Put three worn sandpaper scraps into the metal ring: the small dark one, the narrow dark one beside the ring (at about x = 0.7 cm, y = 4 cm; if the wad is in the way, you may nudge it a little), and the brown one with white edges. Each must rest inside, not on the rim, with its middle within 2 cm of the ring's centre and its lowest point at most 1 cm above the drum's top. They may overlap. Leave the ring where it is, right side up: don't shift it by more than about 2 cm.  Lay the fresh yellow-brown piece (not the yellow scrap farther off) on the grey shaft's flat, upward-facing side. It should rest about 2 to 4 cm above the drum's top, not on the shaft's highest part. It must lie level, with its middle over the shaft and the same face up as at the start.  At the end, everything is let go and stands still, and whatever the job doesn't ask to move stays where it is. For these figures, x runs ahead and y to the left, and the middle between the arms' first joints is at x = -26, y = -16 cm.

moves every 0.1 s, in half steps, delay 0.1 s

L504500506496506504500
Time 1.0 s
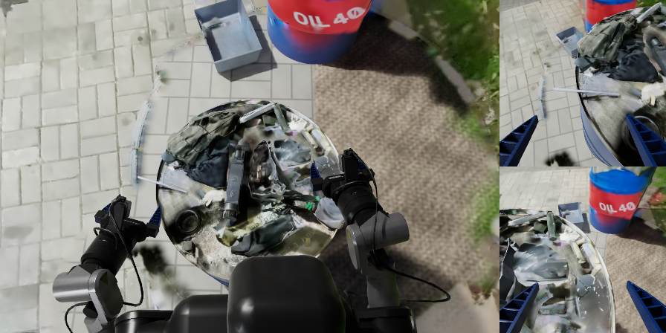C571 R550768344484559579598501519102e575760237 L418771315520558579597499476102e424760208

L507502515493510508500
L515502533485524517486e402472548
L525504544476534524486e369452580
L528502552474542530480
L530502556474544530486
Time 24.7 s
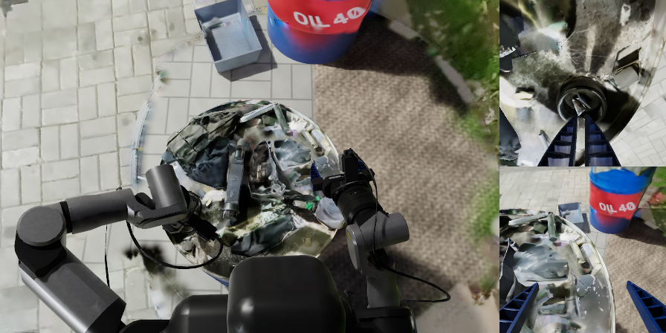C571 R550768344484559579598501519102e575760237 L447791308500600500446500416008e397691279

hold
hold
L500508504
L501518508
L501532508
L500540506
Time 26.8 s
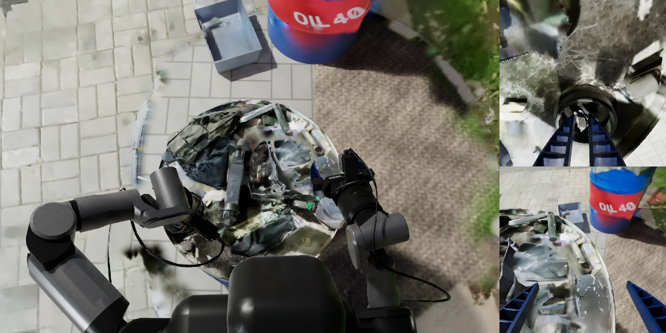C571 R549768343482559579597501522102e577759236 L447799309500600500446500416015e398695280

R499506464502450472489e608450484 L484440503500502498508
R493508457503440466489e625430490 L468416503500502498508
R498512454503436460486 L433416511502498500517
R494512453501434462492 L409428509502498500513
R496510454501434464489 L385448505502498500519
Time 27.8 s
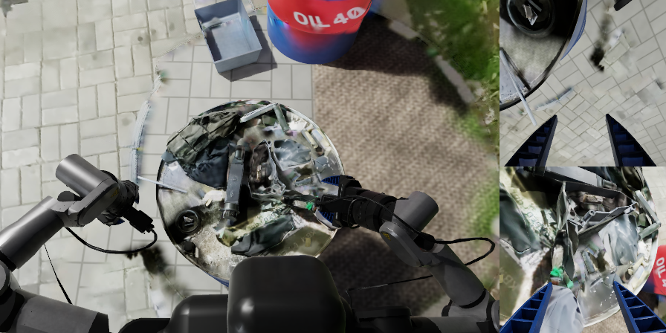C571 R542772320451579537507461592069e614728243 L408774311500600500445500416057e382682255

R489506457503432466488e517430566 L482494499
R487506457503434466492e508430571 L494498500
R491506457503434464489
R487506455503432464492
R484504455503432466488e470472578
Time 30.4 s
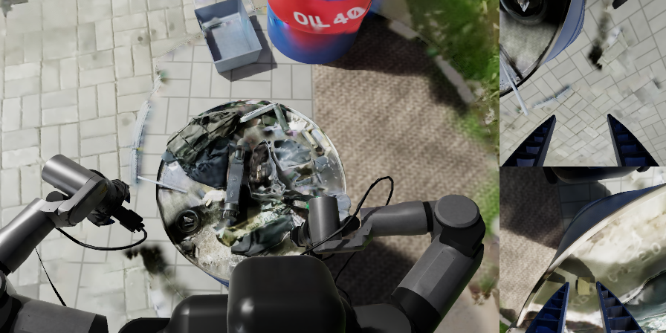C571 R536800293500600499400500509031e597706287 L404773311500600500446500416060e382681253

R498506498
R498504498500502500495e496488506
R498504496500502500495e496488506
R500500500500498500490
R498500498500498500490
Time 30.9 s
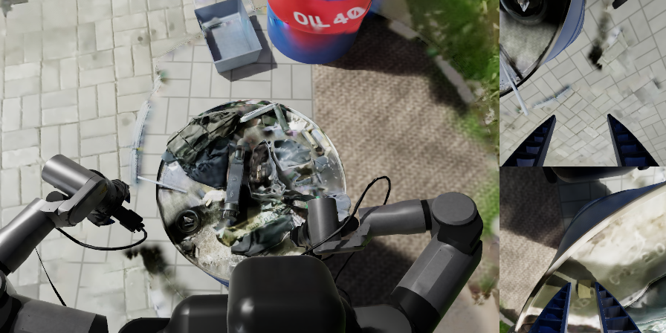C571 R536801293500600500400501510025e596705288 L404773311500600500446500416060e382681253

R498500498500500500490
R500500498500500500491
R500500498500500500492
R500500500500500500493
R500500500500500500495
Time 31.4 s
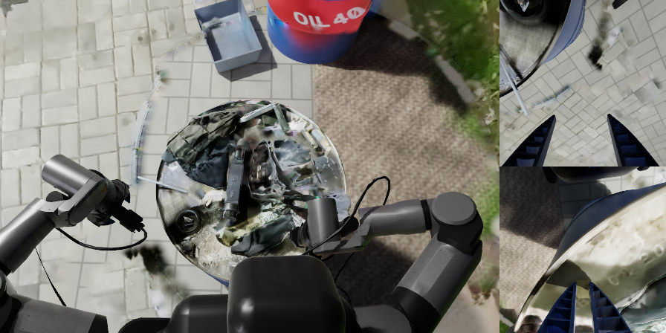C571 R536801292500600500400500510014e596705288 L404773311500600500446500416060e382681253

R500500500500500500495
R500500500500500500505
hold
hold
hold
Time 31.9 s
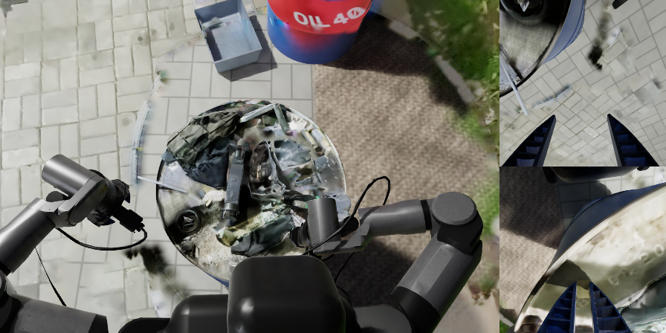C571 R536801292500600500400500510014e596704288 L404773311500600500446500416060e382681253

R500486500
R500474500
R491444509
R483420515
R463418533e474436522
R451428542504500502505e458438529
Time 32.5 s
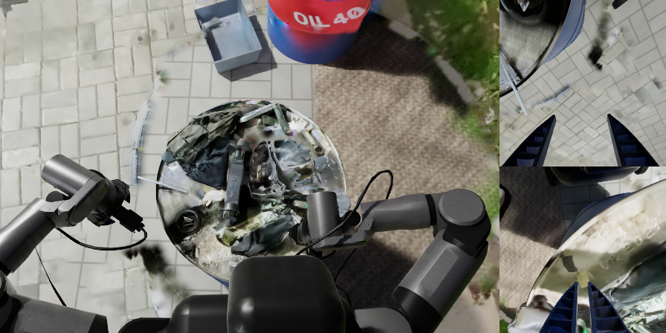C571 R534790293501600498400501510010e595698290 L404773311500600500446500416060e382681253

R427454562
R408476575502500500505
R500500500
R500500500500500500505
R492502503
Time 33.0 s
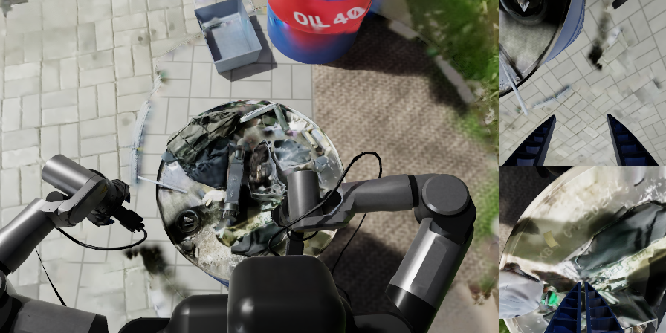C571 R523782302501600500400501510003e585692296 L404773311500600500446500416060e382681253

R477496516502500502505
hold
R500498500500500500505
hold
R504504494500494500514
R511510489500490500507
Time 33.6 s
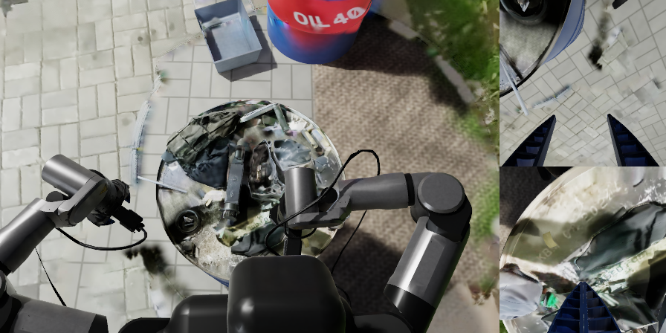C571 R521782303501600499400501509002e584692296 L404773311500600500446500416060e382681253

R528526474500478500509
R543538463500466500506e533492483
R550544454498462500516e538492479
R551540458500462500512
R537530467498474500509
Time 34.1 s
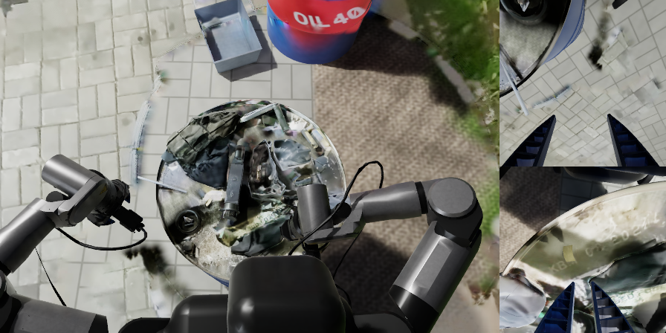C571 R529789296500600501402500482021e590692293 L404773311500600500446500416060e382681253

R524520476498486500500
R509510491500494500500
R505504492
hold
hold
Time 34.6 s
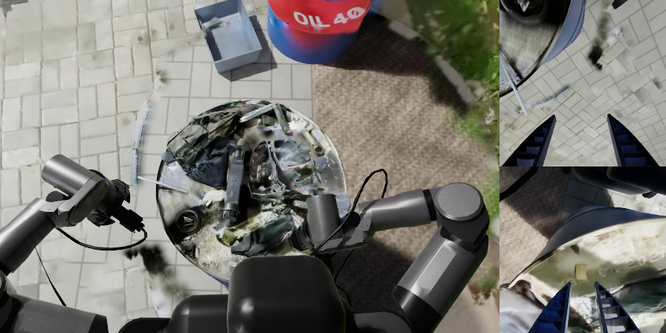C571 R534793293500600500404500473027e594693291 L404773311500600500446500416060e382681253

R502516496
R504528494
R505536492
R502536494
R500526496
R500518496
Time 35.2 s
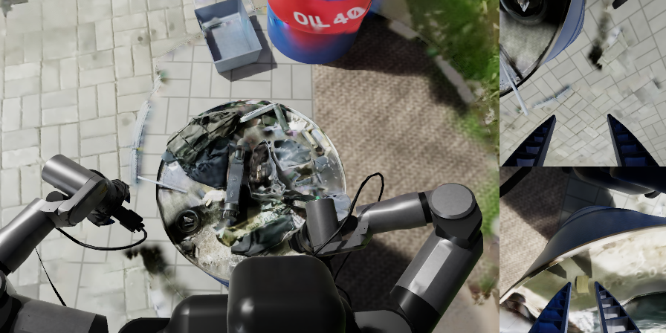C571 R534800292500600500404500472027e593697291 L404773311500600500446500416060e382681253

R500512500
R500508498
R500504500500502500495
R500502498500502500495
R500502500500500500490
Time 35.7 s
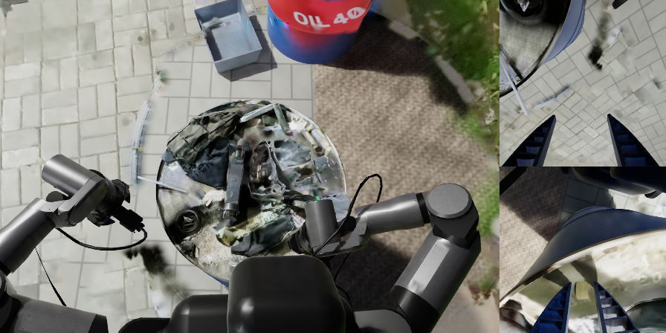C571 R534801292500600500404500473025e593699291 L404773311500600500446500416060e382681253

R500502498500500500490
R500502498498500500490
R502502498498500500492
R502502498500500500493
R500502498500500500495
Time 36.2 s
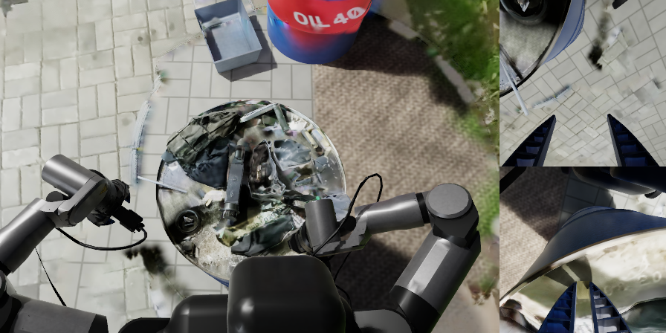C571 R534801292500600500404500473014e593699291 L404773311500600500446500416060e382681253

R500502498500500500495
R500502498500500500505
hold
hold
hold
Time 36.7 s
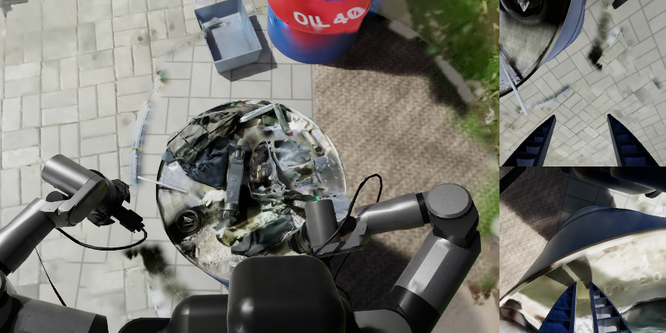C571 R534801292500600500404500473014e593698291 L404773311500600500446500416060e382681253

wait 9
R500490498
R502476498
R493444508500504500500
R482420519
R463418535504508502500
R452424544504512502500
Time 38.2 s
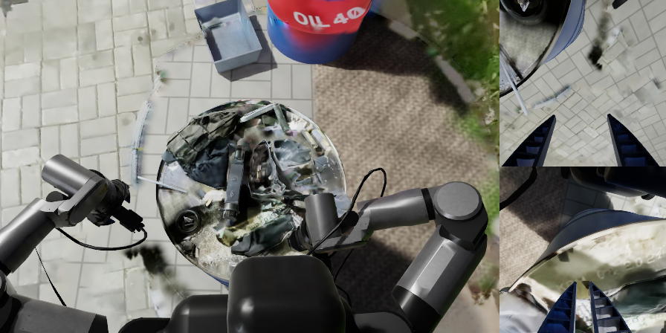C571 R532790292501600498403500476014e591693292 L404773311500600500446500416060e382681253

R427450562504512502500
R408472579504512500500
R399486580502514500500
R397492582502514502500
R397496582502514502500e394498526
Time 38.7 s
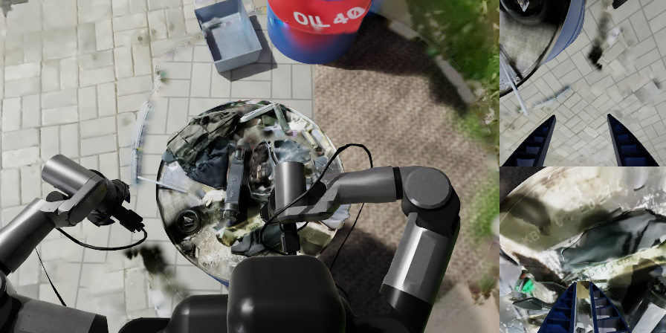C571 R513782308500600499401500488014e574690299 L404773311500600500446500416060e382681253

R397496582502516500500e386498517
R401496583504514498500
R404498577502514500500
R419504562502512502500
R438510549502512502500
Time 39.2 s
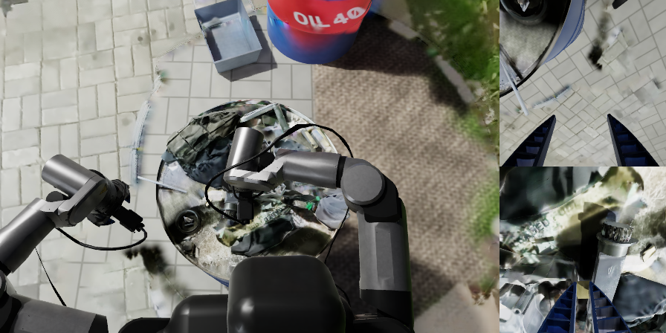C571 R488782327500600500400500499014e547693302 L404773311500600500446500416060e382681253

R464516527500508500500
R479518514500506500500e463502491
R492512505e480496494
R501500508
R500496504
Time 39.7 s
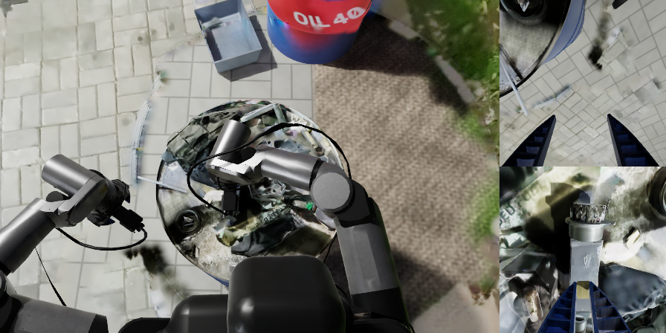C571 R481786332500600499400500505014e536696300 L404773311500600500446500416060e382681253

R500496502
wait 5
R498510500
R498518500
R498532498
R500540498
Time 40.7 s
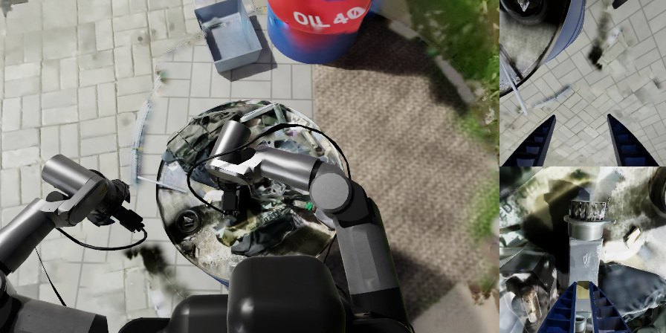C571 R481788333500600500400500505014e535696300 L404773311500600500446500416060e382681253

R500534496
R500522498
R500510500500500500514
R500504498500500500507
hold
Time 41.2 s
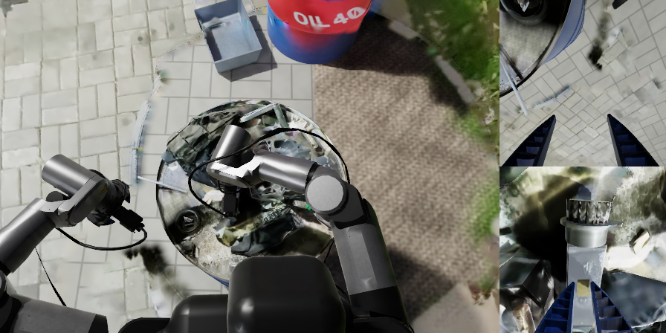C571 R481793333500600500400500505021e534700300 L404773311500600500446500416060e382681253

hold
hold
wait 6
R500490500
R500480500
R510452499500500500505
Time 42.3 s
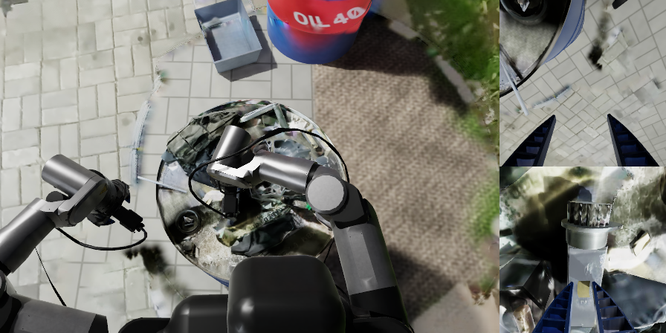C571 R481792333500600500400500505021e536698300 L404773311500600500446500416060e382681253

R519432493500500500505
R537418491500500500515
R547416486500498502513
R572434482502498502518
R588454473500500500512e597442496
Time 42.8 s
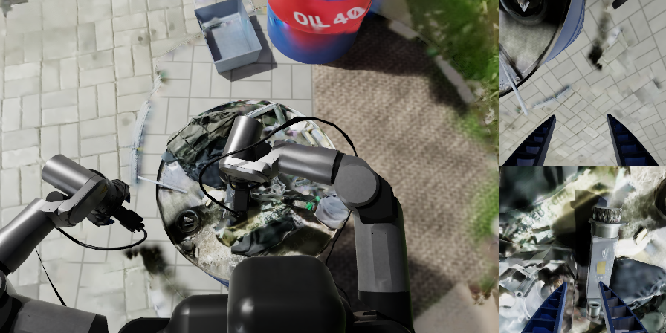C571 R491776330500600500400500505040e548688302 L404773311500600500446500416060e382681253

R586476473500500500514e587454491
R580486478502498500509
R555494484500498500508
R533496489
R513498493
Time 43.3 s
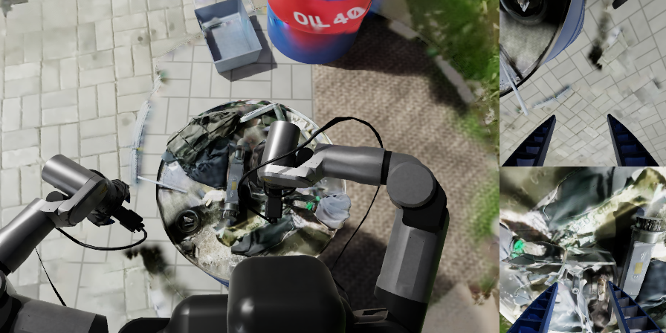C571 R509771325500600500400500505058e567679300 L404773311500600500446500416060e382681253

R504500498
hold
hold
hold
hold
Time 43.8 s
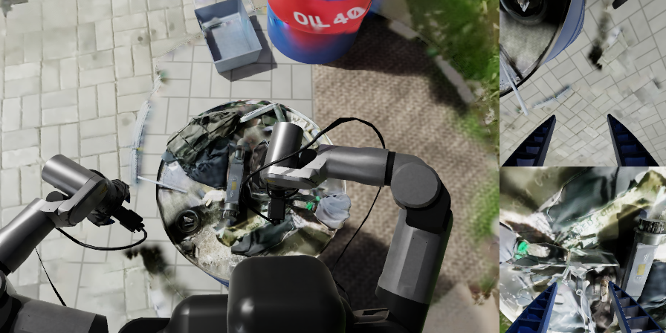C571 R510771324500600500400500505059e568679300 L404773311500600500446500416060e382681253

hold
hold
hold
hold
hold
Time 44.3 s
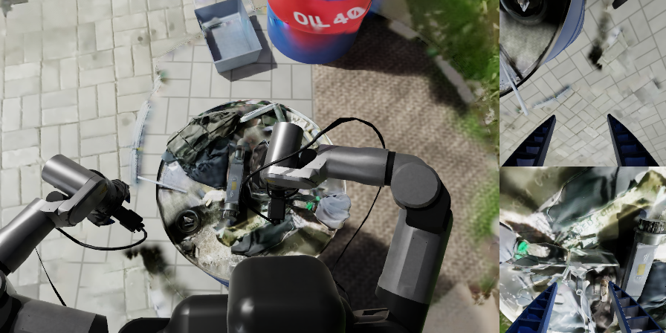C571 R510771324500600500400500505059e568679300 L404773311500600500446500416060e382681253

hold
hold
hold
hold
hold
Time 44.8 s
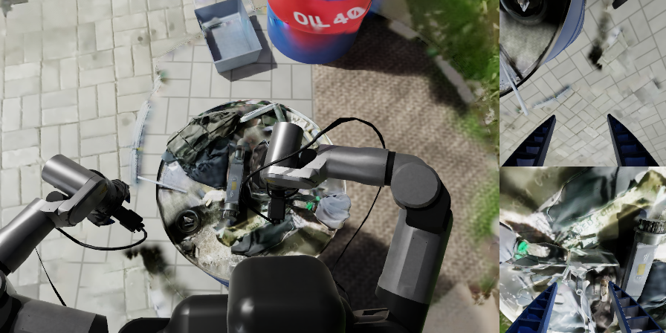C571 R510771324500600500400500505059e568679300 L404773311500600500446500416060e382681253

done
